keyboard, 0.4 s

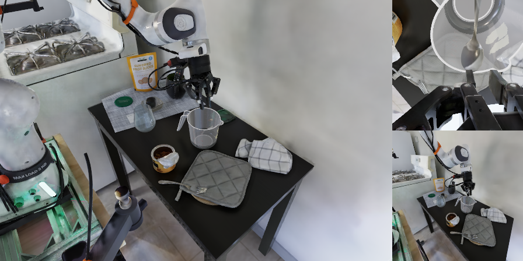R 29 503 707, 15 92 -37, 90 4 44, 19. Camera 691, 0 66 75, 100 1 0

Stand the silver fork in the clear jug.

> a12 f1 s48 i5 q7 j5
